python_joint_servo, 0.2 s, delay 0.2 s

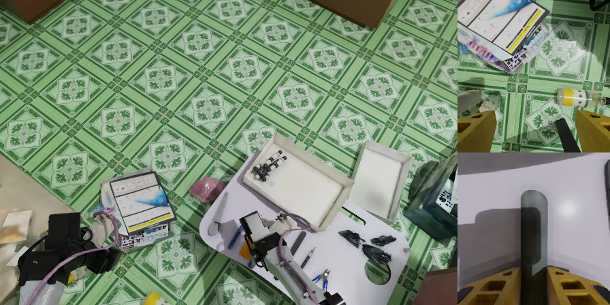R joints 36 119 76 -38 22 65, 363 -121 273, 34 -21 -92, -51 -86 1, 19. L joints 13 67 58 -64 10 31, 238 336 423, 32 -10 -94, -33 -95 -1, 60. Camera 159 -15 1321, 42 7 -91, 17 -99 0
right.servo_j([0.626, 2.069, 1.332, -0.670, 0.383, 1.134])
right.gripper.move(0.019)
left.servo_j([0.234, 1.175, 1.013, -1.113, 0.180, 0.536])
left.gripper.move(0.060)

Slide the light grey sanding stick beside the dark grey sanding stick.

right.servo_j([0.575, 2.015, 1.274, -0.606, 0.347, 0.979])
right.gripper.move(0.017)
